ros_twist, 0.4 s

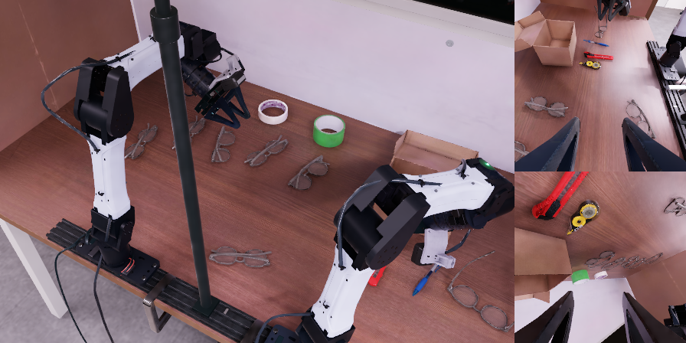R 305 -295 186, 25 64 -72, -71 63 32, 45. L 318 104 277, -2 -84 -53, -99 -4 10, 40. Camera -430 -374 1021, 60 35 -72, 50 -87 0

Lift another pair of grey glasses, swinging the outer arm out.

right_twist: {linear: {x: -0.023, y: 0.120, z: -0.046}, angular: {x: -0.03, y: 0.26, z: 0.42}}
right_gripper: {position: 0.036}
left_twist: {linear: {x: 0.004, y: 0.000, z: 0.013}, angular: {x: 0.00, y: -0.02, z: 0.00}}
left_gripper: {position: 0.040}
